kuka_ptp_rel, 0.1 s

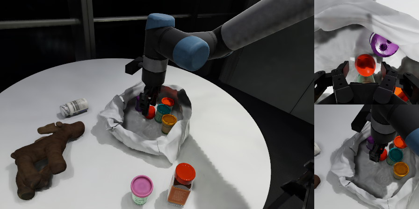R joints -188 -46 88 -132 -90 -31, 697 32 49, 0 -1 -100, 38 -93 0, 61. Camera 342 420 438, 52 -63 -58, -70 -70 13

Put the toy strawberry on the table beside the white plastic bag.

PTP_REL {A1 -0.01, A2 0.28, A3 0.01, A4 -0.30, A5 0.00, A6 0.00}
GRIP(56.9)
